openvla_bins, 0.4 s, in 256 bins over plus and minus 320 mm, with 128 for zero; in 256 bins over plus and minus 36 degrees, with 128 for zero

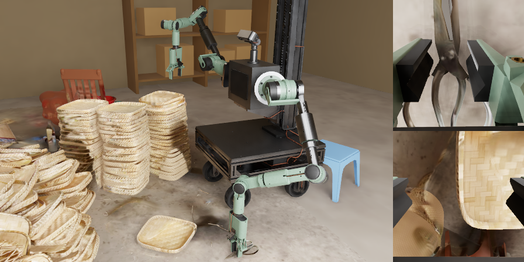R -140 -354 2285, -4 90 44, -62 33 -72, 74. L 183 552 1585, 0 94 35, -53 -30 80, 29. Camera 1094, 0 -94 -34

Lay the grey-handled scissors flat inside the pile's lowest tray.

128 128 128 128 128 128 255 113 110 128 128 142 142 0
